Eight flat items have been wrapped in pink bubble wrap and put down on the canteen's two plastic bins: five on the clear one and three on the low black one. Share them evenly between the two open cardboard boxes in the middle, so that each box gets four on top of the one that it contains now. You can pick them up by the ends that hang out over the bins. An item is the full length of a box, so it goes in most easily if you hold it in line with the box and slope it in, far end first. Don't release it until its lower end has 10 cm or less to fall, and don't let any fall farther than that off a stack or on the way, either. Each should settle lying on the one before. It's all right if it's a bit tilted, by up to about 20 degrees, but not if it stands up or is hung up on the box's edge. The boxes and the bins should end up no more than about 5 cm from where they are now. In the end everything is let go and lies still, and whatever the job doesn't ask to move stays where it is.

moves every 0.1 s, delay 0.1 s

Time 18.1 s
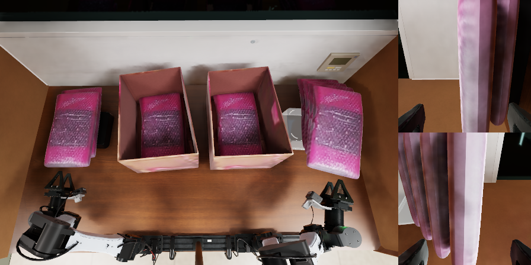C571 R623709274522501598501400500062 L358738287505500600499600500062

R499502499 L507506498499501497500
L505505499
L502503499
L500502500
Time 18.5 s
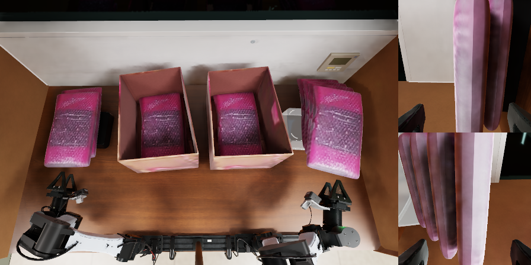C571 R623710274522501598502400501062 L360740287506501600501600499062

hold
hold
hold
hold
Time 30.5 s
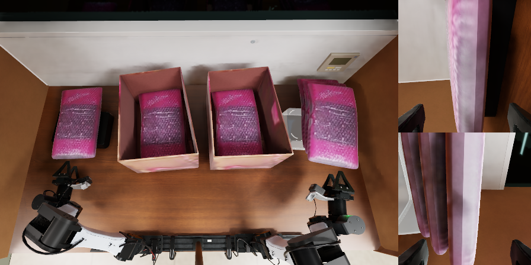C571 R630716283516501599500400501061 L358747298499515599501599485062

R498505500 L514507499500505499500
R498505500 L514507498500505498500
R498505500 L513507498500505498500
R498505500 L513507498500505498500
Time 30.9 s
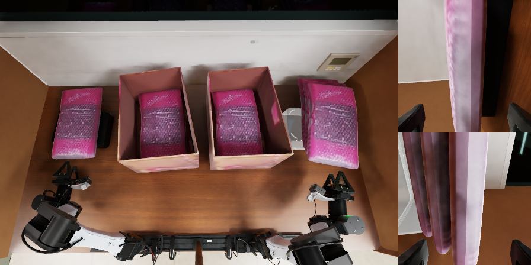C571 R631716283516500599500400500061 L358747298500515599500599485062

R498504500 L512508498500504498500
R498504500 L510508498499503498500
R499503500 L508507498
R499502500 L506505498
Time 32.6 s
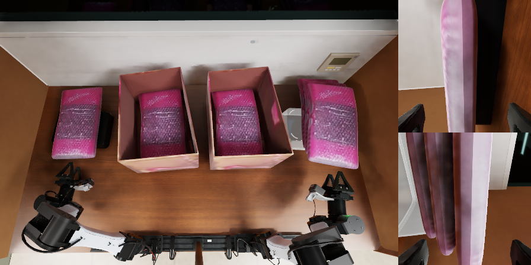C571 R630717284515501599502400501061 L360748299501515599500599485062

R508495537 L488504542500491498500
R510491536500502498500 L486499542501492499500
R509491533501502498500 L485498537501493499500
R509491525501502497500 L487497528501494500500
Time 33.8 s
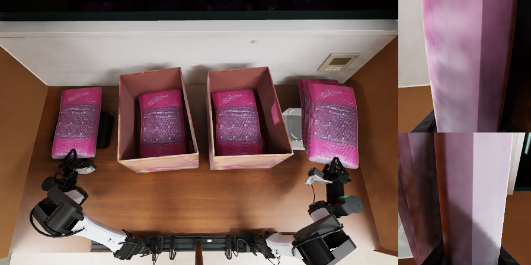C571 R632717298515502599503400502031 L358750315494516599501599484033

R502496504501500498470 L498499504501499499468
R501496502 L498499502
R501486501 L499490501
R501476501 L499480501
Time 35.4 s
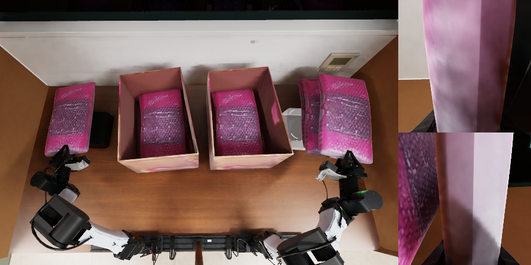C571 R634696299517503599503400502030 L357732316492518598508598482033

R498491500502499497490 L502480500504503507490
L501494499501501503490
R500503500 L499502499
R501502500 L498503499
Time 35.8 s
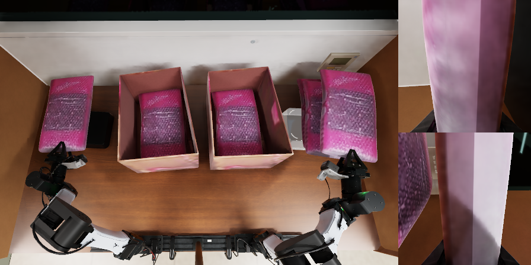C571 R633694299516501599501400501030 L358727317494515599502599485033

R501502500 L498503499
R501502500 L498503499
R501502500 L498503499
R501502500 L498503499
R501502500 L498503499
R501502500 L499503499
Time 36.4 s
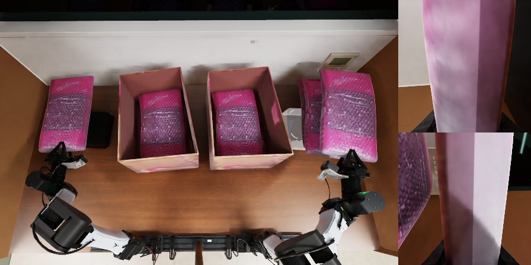C571 R633694299516501599501400501030 L358728317494515599502599485033

R501502500 L500503500
R501502500 L500502500
R501502500 L500502499
R501502500 L500502499
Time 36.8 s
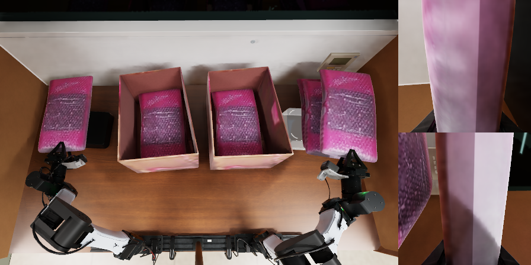C571 R633694299516501599501400501030 L358728317493515599502599485033

R500502500 L501502500
L501502500
R494497499 L506492499
R489493499 L510482497500499499490
R473483498500499500490 L520458495
R460472496 L531437494
R447469494502498497490 L541425495502499501490
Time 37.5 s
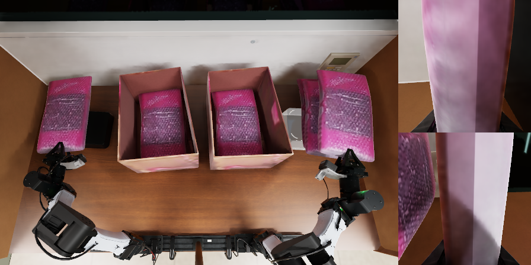C571 R625688300514502599503400502030 L363715315491518598504598483033

R442474493502498498490 L545424496
R440486494501498500490 L548433493502498500490
R443494494 L547441492501496499490
R446501494499502502490 L552451491501494499490
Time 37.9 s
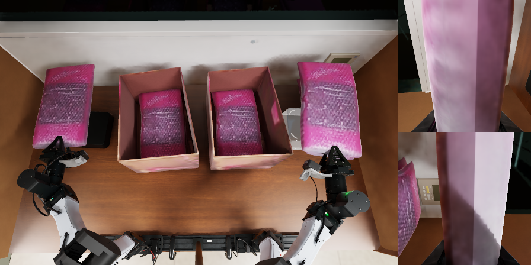C571 R601680299507501600500400501030 L380691311491517598502599483033

R448504494499503502490 L557458490502493499490
R451507494500504501490 L561472488502492499490
R453508494500505501490 L563489486501490497490
R454510494500506501490 L561504486499488496490
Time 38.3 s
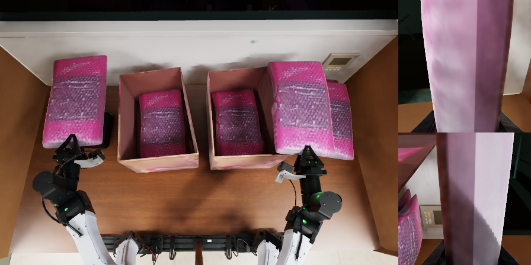C571 R578679299500500600500400500030 L406679307491514599499599486033

R456510495499507501490 L557511486499486496490
R456510495499507501490 L554511485499484497490
R456509496499506501490 L551509484500483497490
R461510498496504501490 L552508485501484497490
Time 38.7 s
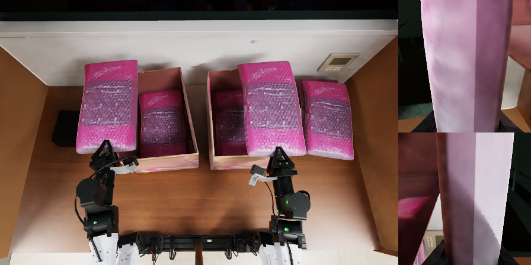C571 R555680298492500600500400500030 L435679301493514599499599486033

R465511499493503500490 L552508486501484497490
R480510504487504499490 L552511490496488495490
R490502507485504499490 L552512494493492493490
R501491513485505500490 L532510503485493493490
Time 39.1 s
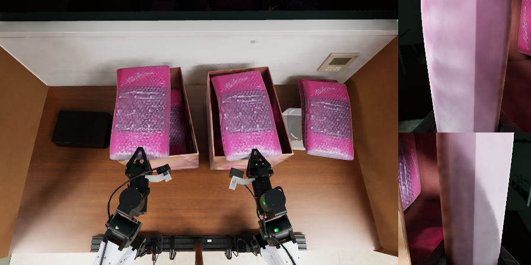C571 R545688298490522597495403522030 L460685297497523597498597477033

R503485516485504501490 L517499509483494492490
R503488524484503501490 L502492518481493491490
R502494530483503501490 L500490527480494490490
R502499533485503501490 L498496537480494491490
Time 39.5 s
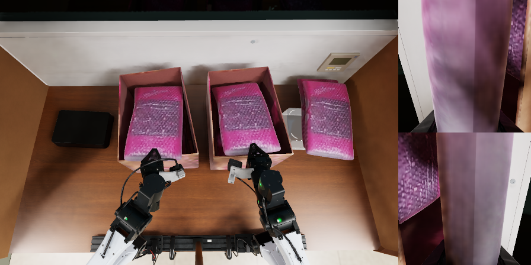C571 R545687304492542591494409541030 L462687299495547588499588452033

R502500532487502501490 L496503543481494493490
R503498526492502501490 L497504539487494495490
R503496521495502501490 L496503532492495497490
R502494512 L497499520497496498490
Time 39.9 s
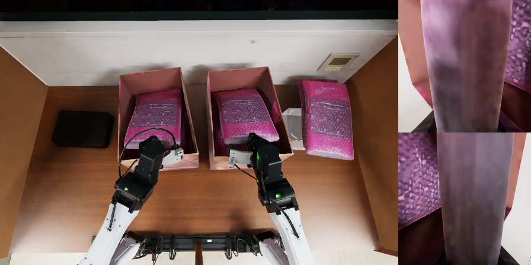C571 R546690312494555584494416554030 L461689310493564576504577436033

R503494507 L497498512499496499490
R503495504501501502532 L497500508500496500531
R503495504501501502532 L497501508500496500531
R504497504501502501525 L497502508500496501523
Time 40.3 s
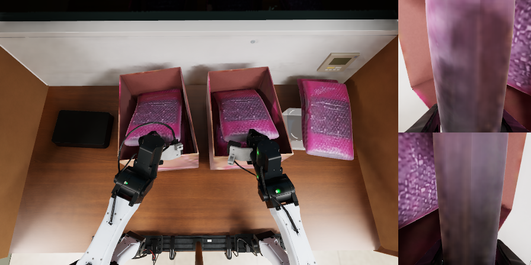C571 R546687314494553584495415553061 L461687311494565576505576436062

R503502502 L496505507499496501500
R503504501 L497506506498496501500
R502504501 L497506505498497501500
R502504501 L498504502
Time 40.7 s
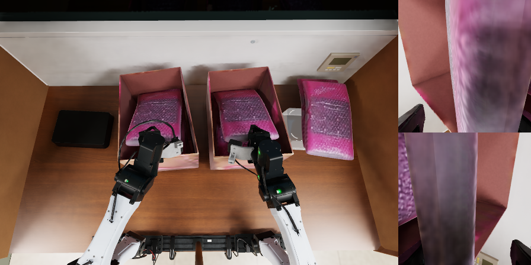C571 R546687314494553585496415553061 L461688313492565576507576436062

R501504501 L498502500
R500504501
R500504501
R500503500
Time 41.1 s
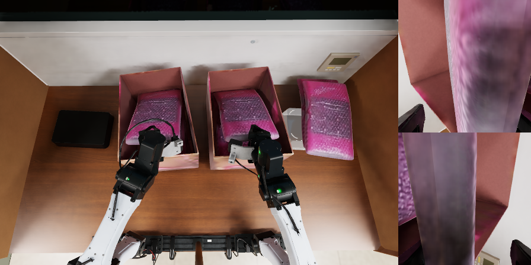C571 R546687314495553584496415553061 L460688313491565575507576435062

hold
hold
R500496491 L501497495
R501491482499499500500 L501493491500499500500
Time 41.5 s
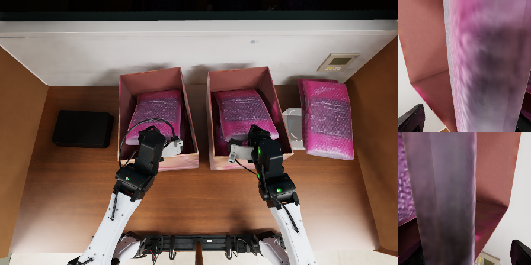C571 R546688314495554584496416554061 L460688313491566575507575435062

R506481470503496501500 L501486485
R511467462509492502500 L500479480
R529466464515492503500 L495478478505501500500
R543483469516492502500 L488477478506502500500
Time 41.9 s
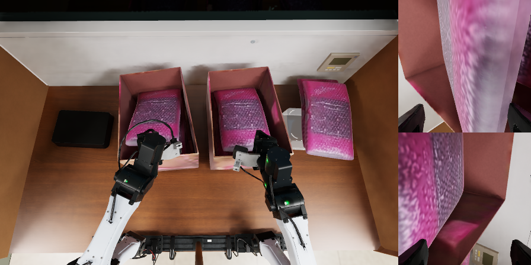C571 R556675303494542591500409542062 L458683308489565575508576436062

R552508477513493500500 L474486479506501501500
R551521481511491500500 L464500483504501503500
R551528484510491500500 L458511485501501504500
R550531485510491501500 L459517486500502504500
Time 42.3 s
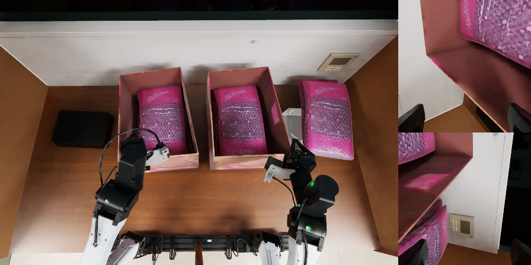C571 R580674297502525597501403525062 L445676303485557581513582444062

R549540486509492502500 L461517488500503504500
R549547489508492504500 L462517488500504503500
R547559492505493505500 L463516489501505503500
R546566494503494507500 L464517489501505503500
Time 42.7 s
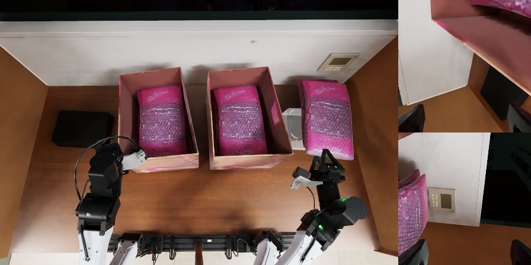C571 R607683292506506600494400507062 L424675300476550583516587453062

R541573496501495510500 L466518490501506503500
R537572497501496510500 L466517491501506503500
R534576498500496510500 L465518492501505502500
R533580499498497511500 L465518492501504502500
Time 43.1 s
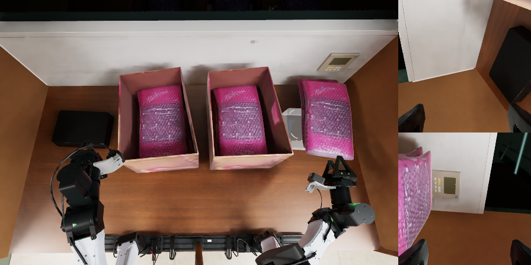C571 R622698292505500600492400500062 L408675297469544584516590459062

R528579500497498512500 L470518494500504501500
R524574500498499510500 L475518495500504501500
R516557499498499508500 L483519498499505500500
R512543499498499508500 L488523500497504499500
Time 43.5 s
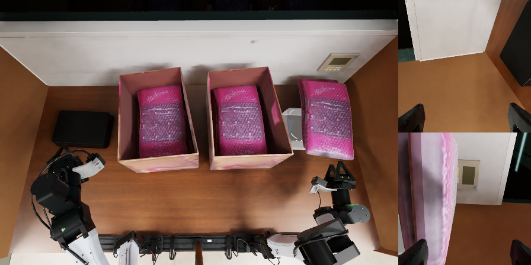C571 R633720292506500600498400500062 L395673293463538585516592465062

R505521500499499504500 L497524503496505498500
R501513500499499504500 L503523504496506498500
R497509499499499504500 L506522504496506498500
R497509499499499503500 L505522504496506498500
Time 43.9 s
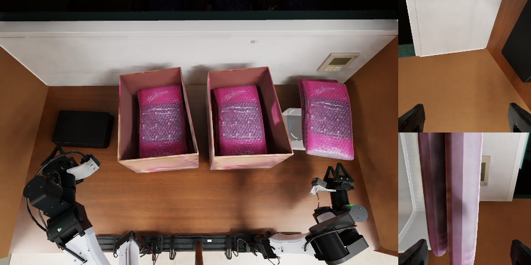C571 R636723292505499600498400500062 L393674293464538585515592465062

R496509499498499504500 L505522504496505498500
R497510498498499504500 L505522504496505498500
R497508498499500503500 L504517503497504499500
R497507499 L503509502498503499500
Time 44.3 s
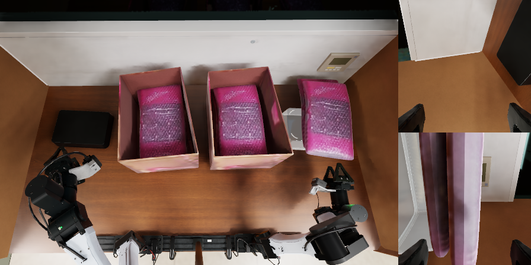C571 R635724292505500600500400500062 L394678294467541585516591462062

R497505499 L502504501
R497504499 L501502501
R497504499
R498502499
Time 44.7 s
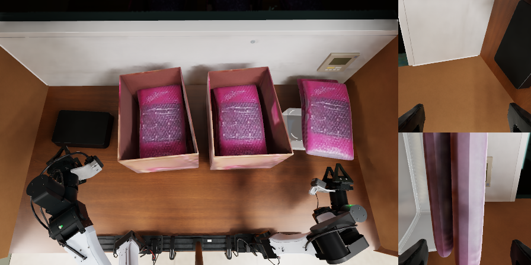C571 R635725292505501600501400500062 L394679294468541585515591461062

hold
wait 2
R502499509500501500500
R505498518500503499500
R506497530
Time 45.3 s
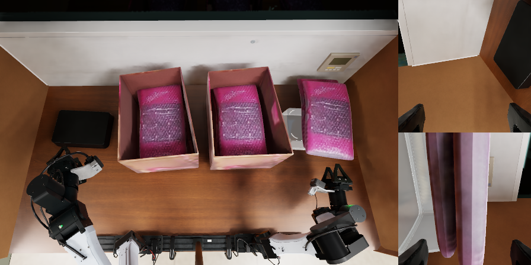C571 R634726294505501600503400501062 L394679294468542585515591461062

R506494540500502499500
R506492538501501498500
R506492533501501497500
R506494525
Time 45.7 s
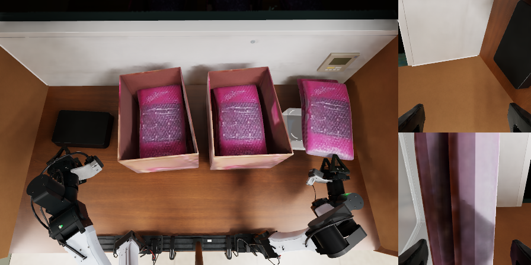C571 R634726303504502600503400502062 L394679294468542585515591461062

R505494520
R505494514
R505495510
R504495508501501498460
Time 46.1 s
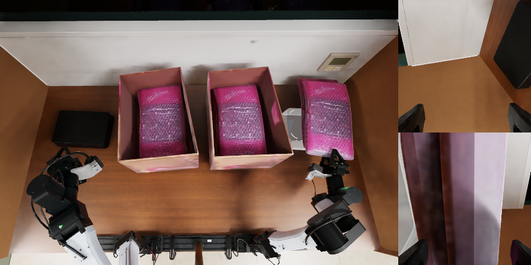C571 R635725306505502600503400502062 L394679294468542585515591461062

R504495507501500498460
R503495507501500498460
R503496507501500498469
R503495506501500498470
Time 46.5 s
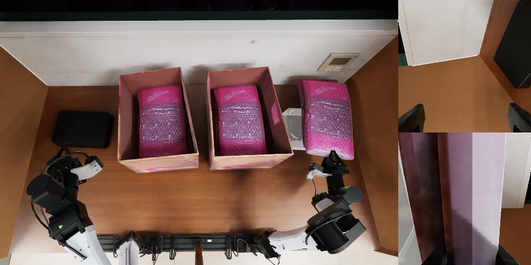C571 R635725307505502600503400502030 L394679294468542585515591461062

R502496504501500498470
R501496502500500498470
R501486501
R501476501
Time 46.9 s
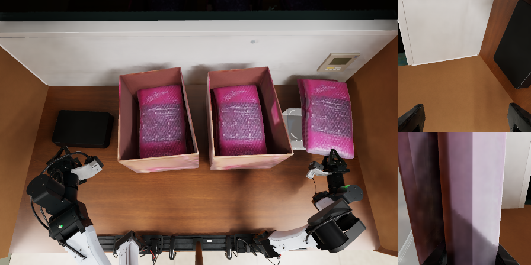C571 R636725309504503600504400503030 L394679294468542585515591461062

R499455499
R498437498502500497490
R498430498504500495490
R498427498507500492490
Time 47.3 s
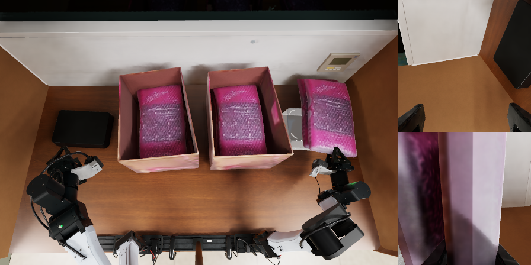C571 R637717309506509599511401508030 L394679294468542585515591461062

R498437499508499490490
R497450498507499491490
R495462498506498492490
R495467498506498493490
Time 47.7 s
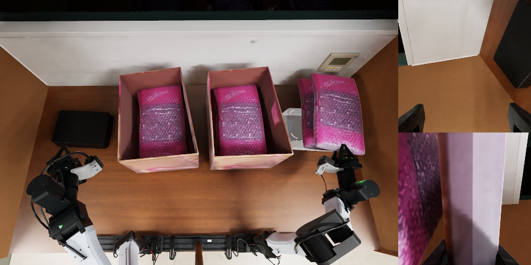C571 R637711309507507600509401507030 L394679294468542585515591461062

R495466498506498492490
R495466498506498492490
R495468498506498492490
R496475498505498494490
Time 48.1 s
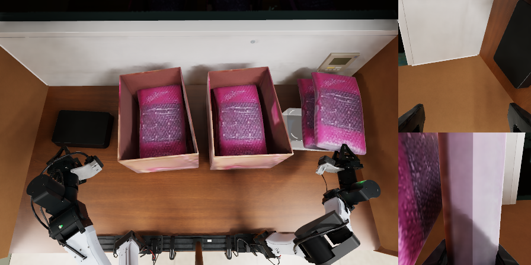C571 R637706309507504600505400503030 L394679294468542585515591461062

R497488499502499497490
hold
R501505499
R501505499
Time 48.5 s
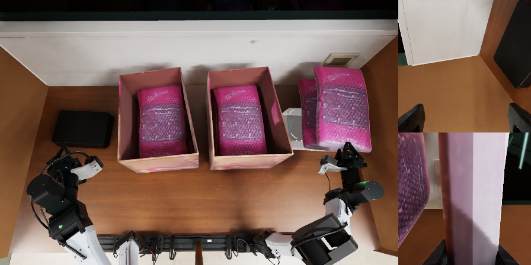C571 R636702309505501600501400501030 L394679294468542585515591461062

R501504500
R501504500
R501504500
R501503499
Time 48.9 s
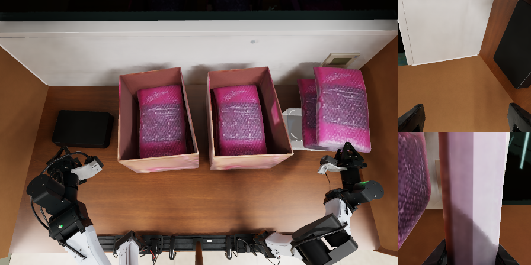C571 R636702309505502600502400502030 L394679294468542585515591461062

R501503499
R500503500
R500503500
R494495498
R488486497
R473467495
R459450493
R445447491503500497490
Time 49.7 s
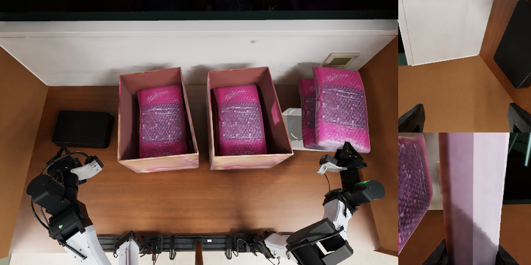C571 R627692307506503600504400503030 L394679294468542585515591461062

R438451489503500497490
R435468488
R435483489
R437496489500504501490
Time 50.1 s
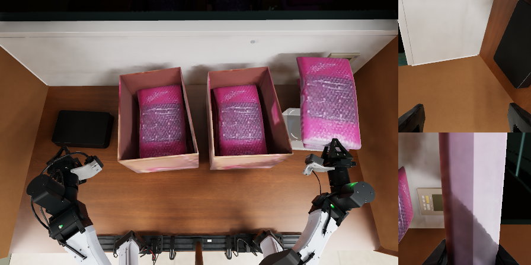C571 R605679305501501600501400501030 L394679294468542585515591461062

R440503489500506501490
R443506488500508501490
R446506488501509501490
R447505489501510500490
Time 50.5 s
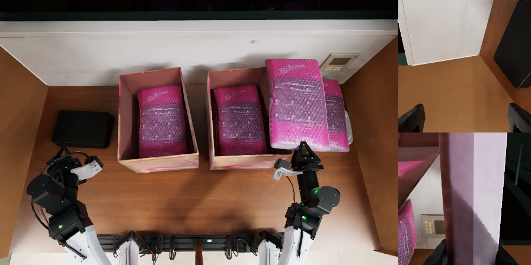C571 R577679301497501600500400501030 L394679294468542585515591461062

R448505490500510501490
R449505492498507501490
R451505494496505501490
R469505500489504500490
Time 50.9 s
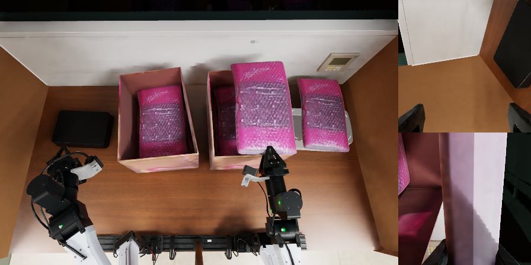C571 R548682297488506599499400506030 L394679294468542585515591461062

R483500505484504499490
R498491518480506499490
R503480526481506500490
R503478535483505501490
